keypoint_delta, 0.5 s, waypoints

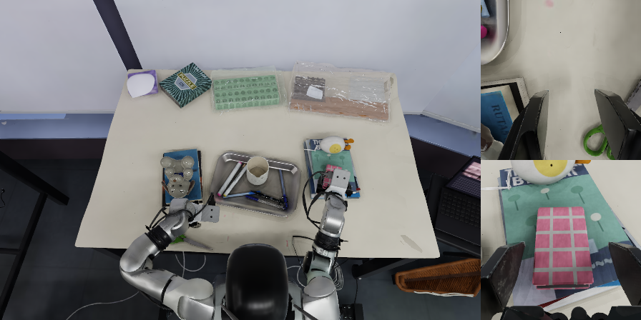R 294 971 418, 25 54 80, 96 -1 -29, 74. L -156 1002 298, 16 98 12, -5 12 -99, 39. Camera 1052, -2 89 45, 100 2 0

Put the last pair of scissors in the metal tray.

R500500500496500501504499499 L458484464500491455532504459
